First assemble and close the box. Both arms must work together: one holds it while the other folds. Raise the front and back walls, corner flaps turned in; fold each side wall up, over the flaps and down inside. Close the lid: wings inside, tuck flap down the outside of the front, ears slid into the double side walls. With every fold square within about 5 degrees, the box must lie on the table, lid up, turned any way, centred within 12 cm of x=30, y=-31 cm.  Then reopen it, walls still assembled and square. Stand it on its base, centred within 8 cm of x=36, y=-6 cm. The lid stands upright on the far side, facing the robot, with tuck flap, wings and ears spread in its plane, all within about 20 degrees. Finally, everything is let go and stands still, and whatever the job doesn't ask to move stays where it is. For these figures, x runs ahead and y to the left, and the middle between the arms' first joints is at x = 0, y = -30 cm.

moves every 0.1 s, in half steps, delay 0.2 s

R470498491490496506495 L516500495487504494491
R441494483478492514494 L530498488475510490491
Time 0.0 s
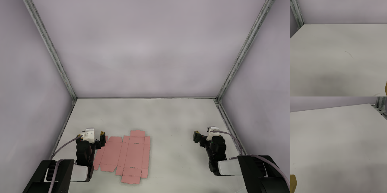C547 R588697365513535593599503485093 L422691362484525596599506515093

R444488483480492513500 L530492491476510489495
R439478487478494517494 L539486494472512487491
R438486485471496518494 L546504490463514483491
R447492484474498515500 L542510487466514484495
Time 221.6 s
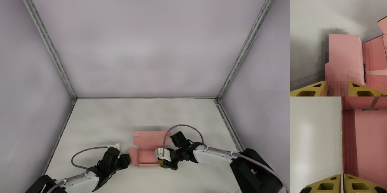C547 R518707323434575496499504600001 L473711333543568559584446502016

R493510504503500493500 L511516510
R493510504503500493500 L506508510
R493510504503500493500 L504504509
R493510504503500493500 L503502508
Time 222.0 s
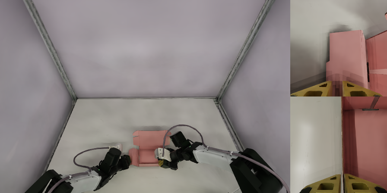C547 R517707323434575496499504600001 L474714333543570558584446503009

R493510504503500493500 L502504506
R494508506501502494500 L500506504
R497508507 L500506504
R499506506 L500506504
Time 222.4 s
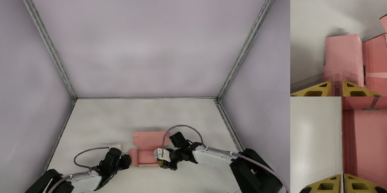C547 R517707323435576497498502600001 L475713334543569559584445502009

R500506504 L500506504
R499506503 L500506504
R499506503 L500506504
R499506503 L500506504
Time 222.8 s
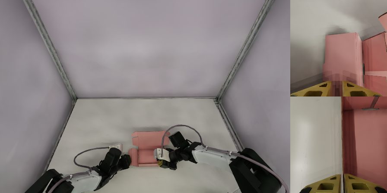C547 R517707323436576497498502600001 L475713334543569559584446502009

R499506503 L502502503
R499506503
R499504503
R501504502
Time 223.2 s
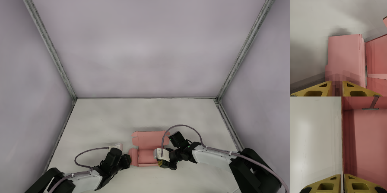C547 R517708323436576497498502600001 L474714334541569560584447504008

R500504500
R502504499
R502504499
R502504499 L499504498
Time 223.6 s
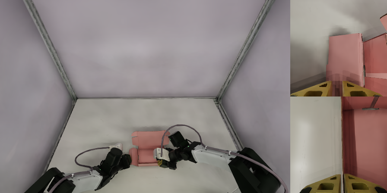C547 R516708323436576497498502600001 L475713334541569560584446504008

R502504499 L499504498
R502504499 L499504498
R502504499 L499504498
R503504501 L499504498
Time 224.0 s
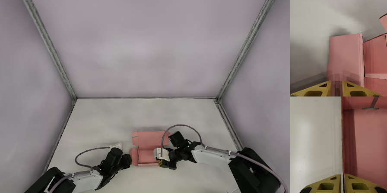C547 R516708323436576497499502600001 L475713334541569560584446504008

R502504499
R503504501
R503504501
R503504501
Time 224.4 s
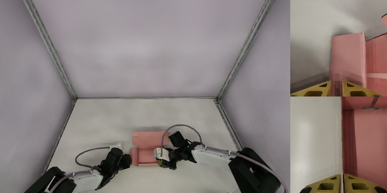C547 R516708323436576497499503600001 L475714334541569559584447504008

R503504501 L498490501
R503504501 L498480501
L506470501
L509464499
L515466497500500500508
L517476494498500501508
L513488494498498504511
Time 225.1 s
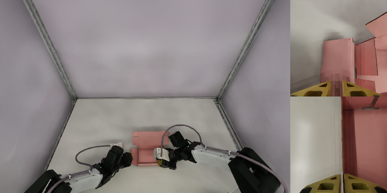C547 R516708324436576497499502600001 L477710335542569560584446503010

L509496496499496503507
L504500500
L503502501
L503500501
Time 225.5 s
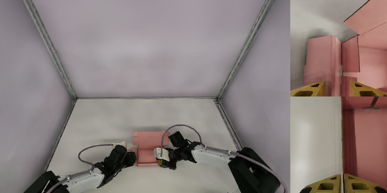C547 R516708324436576497499502600001 L481708335543569559584446502022

L505494504
L507492503
L507492503
L507494500
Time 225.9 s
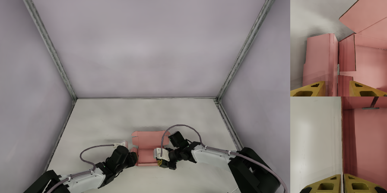C547 R516708324436576497499502600001 L482707335543568559584446502022

L506496498
L504498500496496505500
L502502499496496505500
L499504498496496505500
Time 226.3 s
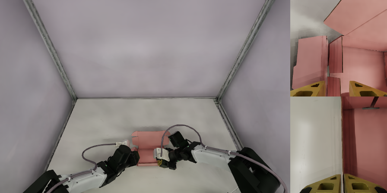C547 R516708324436576497499503600001 L485705335543568560583445502022

L498504497498498504500
L496504498499498506500
L494504499
L493504500
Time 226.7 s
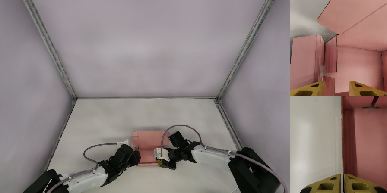C547 R516708324436577497499503600001 L486704335543568559584445502022

L493504500
L493506500
L493504500
L493504500
L493504500
L493504500
L493504500
L493504500
L493504500
L493504500
L496502500
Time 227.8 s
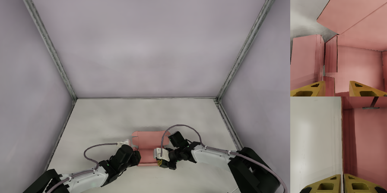C547 R516708324436577497499503600001 L486705335542569559584446503022

hold
hold
hold
L496492500500498500508
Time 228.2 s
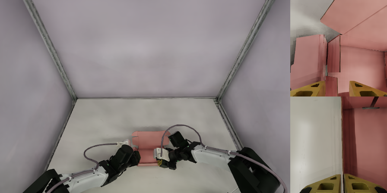C547 R516708324436577497499503600001 L486705335541569559585447503022

L490486499500500500508
L478478500500500500523
L467470500501500497519
R500498500499500503500 L462466496497506485528
R502496499500500504500 L462474489493514474518
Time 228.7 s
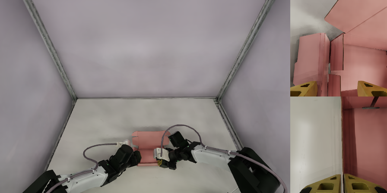C547 R516708324436577497499503600001 L484704334540570559585448505043

R502496499500498507500 L474500481488520467522
R501494494500498512500 L488526470486526466513
R502494496499498513500 L506534468489526472507
R502492496500498514500 L518522479497524476500
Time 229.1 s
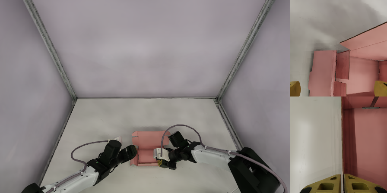C547 R516708324436576497499503600001 L476700337546567559579439509074

R500490496500498514500 L520512487503520479500
R500490496500498512500 L516502492506516484500
R500490496502496511500 L513502494507512488500
R498490494501496509500 L513504494508512490500
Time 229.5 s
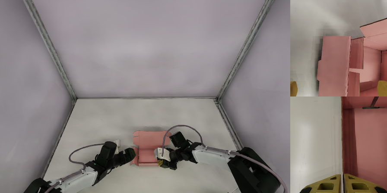C547 R517708324433575497500503600001 L476706334555566551574433509078

R498490494501496509500 L512508492507510493500
R500490496501496509500 L511510491506510494500
R500490496501496509500 L512506492506508494500
R498490494501496509500 L510502494506508494500
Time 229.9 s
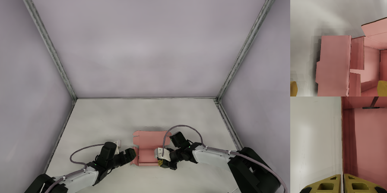C547 R517708324433574497500503600001 L477707335557565551572431507078

R498490494501496509500 L508500490506508494500
R500490496501496509500 L507500488504508495500
R500490496501496509500 L507502488504508495500
R498492494501496509500 L506502487504508495500
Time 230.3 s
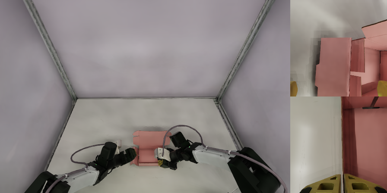C547 R517708324433574497500503600001 L478707335557564552572431507078

R500490496501498509500 L506502487504508495500
R500490496501498509500 L506502487502508496500
R498490494501498509500 L506502487502508496500
R498490494501498509500 L506502487502508496500
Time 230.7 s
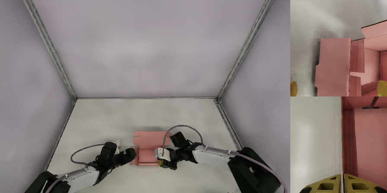C547 R517708324433574497499503600001 L478707335557564552572431506078

R500490496501498509500 L506502487502508496500
R500490496501498509500 L506502487502508496500
R500490496501498509500 L506502487502508496500
R498490494501498509500 L507502488502508496500
R498490494501496509500 L506498494502506496500
R500490496501498509500 L505496497
R500490496501498509500 L503496498
R500490496501498509500
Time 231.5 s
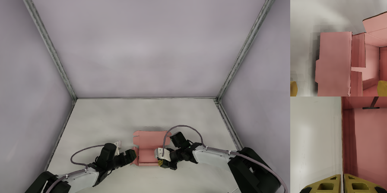C547 R517708324433574497499503600001 L478708334559563550571430505078

R498490494500496507500
R500490496500498512500 L502496499
R501488494501498516500 L502494499
R501488494500498519500 L503492501502502499508
R501488494500496519500 L504490500503502501508
R501488494500496519500 L504488500503502501509
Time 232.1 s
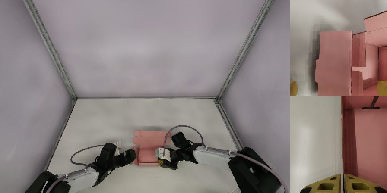C547 R517708324432573497500503600001 L478708334560563550571429504078

R501488494503496519500 L504488500503500501505
R501488494504496517500 L501488502
R500488496503496512500 L499488503
R498490494502496511500 L498490504
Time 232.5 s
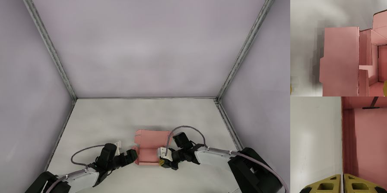C547 R518707324427568497500504600001 L479708333560562550571429503089

R498490494503496508500 L498490504
R498490494503496508500 L498490504
R498490494503496508500 L498490504
R498490494503496508500 L498490504
R498490494503496508500 L498490504
R498490494503496508500 L499492503
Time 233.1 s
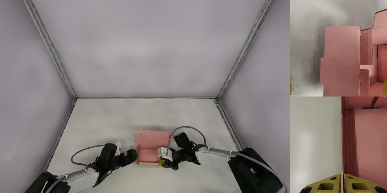C547 R518707324426567497500504600001 L479707333560562550570429503089

R500492496502496506500 L499496503
R498492497 L498496504
R498492497 L496496505
R498492497 L496496505
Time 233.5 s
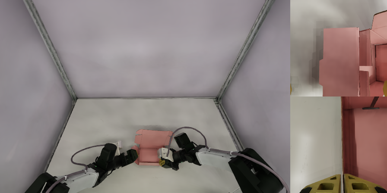C547 R518707323425566498499502600001 L479707333561562550570429502089

R498492497 L496496505
R498492497 L496496505
R498492497 L498496504
R498492497 L499494506
R498492497 L499494506
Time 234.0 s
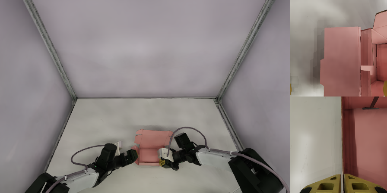C547 R518707323425566497498502600001 L479707333561562550570429503089

R496492498 L502494506
R496492498 L502494506
R497494499 L502494506
R497494499 L502494506
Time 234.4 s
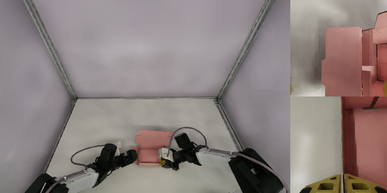C547 R518707323425566497498502600001 L479707333560563549571429503089

R497494499 L502494506
R497494499 L502492506
R497494499 L502492506
R498494501 L500494504
R498494501 L499496503
R497494502 L501498502
R497494502
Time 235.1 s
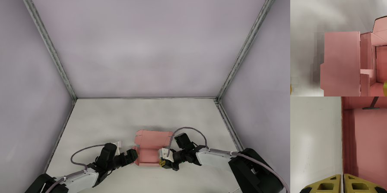C547 R518707323425566496498503600001 L479706333560562550571429503089

R498494504
R498494504 L513496501
R498494504 L527494502
R498494504 L537494502
R498494504 L538498504
R498494504 L528506506
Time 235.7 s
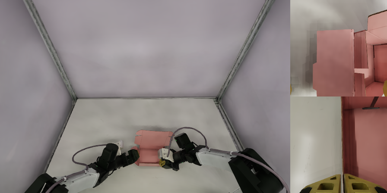C547 R518707323425565496498503600001 L482705333561562550571429501089

R498494504 L520510509497494499500
R498496504 L509506511499494498500
R498496504 L508502512
R495498503501502497500 L506498513
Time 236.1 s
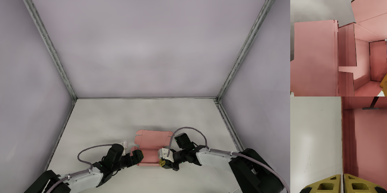C547 R518707323424565496498503600001 L486706332561563549571430502089

R495502503502502492500 L506496513
R493504504501500487500 L504496509
R493506507503502482500 L501496509
R490504511503502479500 L497498509501498497485
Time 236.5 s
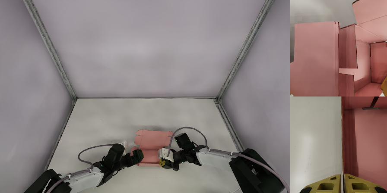C547 R518707322425566496498504600001 L487706332560563549571430503089

R489506512505502478500 L492498510501498497485
R491510513504502476500 L487498509501498497475
R491512513504504476500 L483496506501498497483
R493512512503504479500 L481492503502500499475
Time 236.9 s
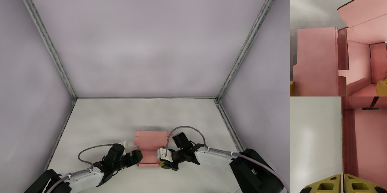C547 R518707322429570495497504600001 L487706332560563549571430503075

R495514510502504485500 L480492499502502499483
R497514509501504487500 L484492494501504497479
R495512510501502490500 L489492490499506498487
R495512510502502492500 L492498488497506499484
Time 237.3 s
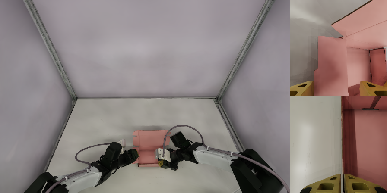C547 R517707322433574496498503600001 L483703335559562552571430504040

R493510512502502492500 L497498488496506500490
R492510510502502492500 L501502490496506500489
R493510512502502492500 L505502492497506499494
R493510512503502493500 L509502496499504498494
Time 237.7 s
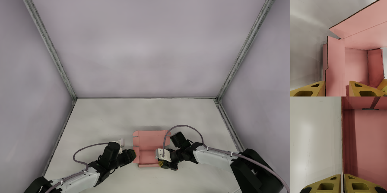C547 R517707322434575496498503600001 L482702334559562552571429504020

R493510512503502493500 L512502497
R493510512503502493500 L510500501
R493510512503502493500 L510500501
R493510512503502493500 L507502503
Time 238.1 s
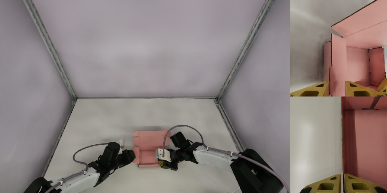C547 R518707322434575496498504600001 L483702334559562551571430504013

R493510512503502493500 L507500503
R492510510503502493500 L507500503
R494508509 L507500503
R497504507 L505502504
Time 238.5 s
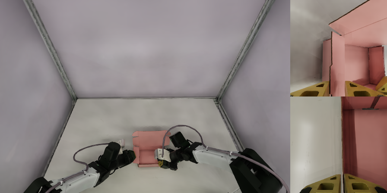C547 R517707322435576496498503600001 L483702333559562551571430504013

R499504506 L505500504
R499504506 L505500504
R500504504 L505500504
R500504504 L505500504
R500504504 L505500504
R500504504 L505502504
R500504504 L504502502
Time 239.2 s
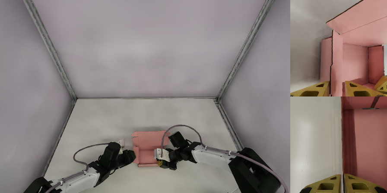C547 R517708323436576497498503600001 L483702333559562551571430503013

R500504504 L504500502
R500504504 L504496502
R499504503 L504496502
R501504502 L504496502
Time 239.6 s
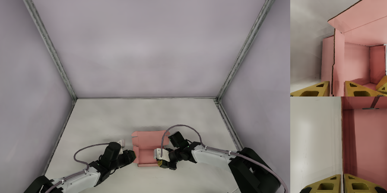C547 R516708323436577497498502600001 L483703333559563551571430504013

R501504502 L504496502
R503504501 L504496502
R503504501 L504496502
R503504501
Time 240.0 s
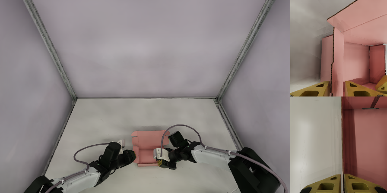C547 R516708323436577497498502600001 L483703334559563551571430504013

R503504501
R503504501
R503504501
R503504501 L506506498500502500495
L509510496500502500495
R502504499 L508510497
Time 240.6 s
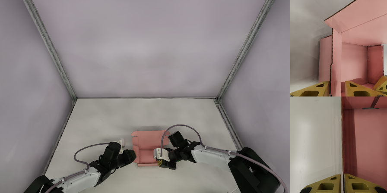C547 R516708323436577497498502600001 L483702334560562551571429503013

L505506497
hold
R502502496 L501504497
R502502496 L500504496
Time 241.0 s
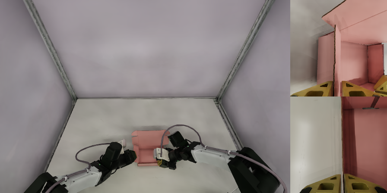C547 R516708324436577498498502600001 L485703334560562551570429503007

R502502496 L500506496498500501493
R502502496 L498506494498500501493
R502502496 L498506494
R502502496 L498506494
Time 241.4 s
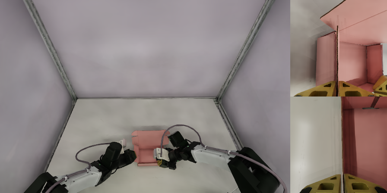C547 R516708324436577498498502600001 L485703334561561551570429502001

R502502496 L498506494
R502502496 L498506494
R503502498 L497506495
R501502497 L494506494
L491506494
L486508493499500506500
L481510493498500508500
L477510491498500515500
L473512491499500520500
L470512491496500524500
L469514492496498527500
L469514492497498528500
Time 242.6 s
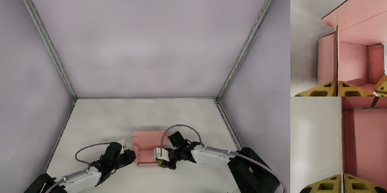C547 R516708324436577498498502600001 L484703334560562551571430502001

L469514492497498528500
L470514491498500530500
L470514491496500531500
L470512491496500531500
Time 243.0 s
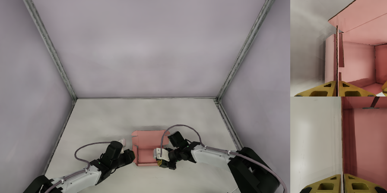C547 R516708324436577498498502600001 L482703334554567551577436502001

L470512491498500530500
L471512492497498528500
L471514492498498530500
L471514492498498530500
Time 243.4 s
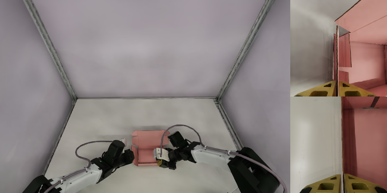C547 R516708324436577498499502600001 L481704334547572550583444502001

L471516492496498531500
L470518493496498531500
L470520493496498531500
L468524494496498534500
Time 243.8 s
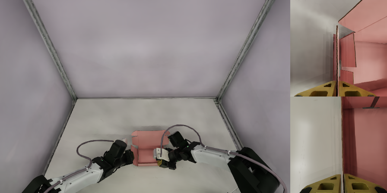C547 R516708324436577498499502600001 L480704334542575551587451502001

L468524494496498534500
L470524493496498534500
L470524493496498534500
L471524495497498533500
